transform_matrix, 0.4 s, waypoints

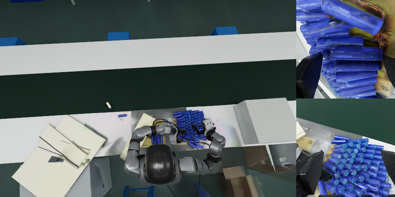R 232 -279 199, 73 32 -60, 37 -93 -4, 80. L 199 -198 41, 0 -69 -72, 21 71 -67, 79. Camera 68 55 1104, 36 -2 -93, -6 -100 0
right matrix: 0.573 0.370 0.731 0.232 0.192 -0.928 0.319 -0.279 0.797 -0.043 -0.603 0.199; gripper: 0.080
left matrix: -0.978 0.210 -0.003 0.199 0.154 0.708 -0.690 -0.198 -0.142 -0.675 -0.724 0.041; gripper: 0.079

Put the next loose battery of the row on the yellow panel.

left matrix: -0.977 0.212 -0.008 0.197 0.160 0.712 -0.684 -0.196 -0.139 -0.670 -0.729 0.037; gripper: 0.080
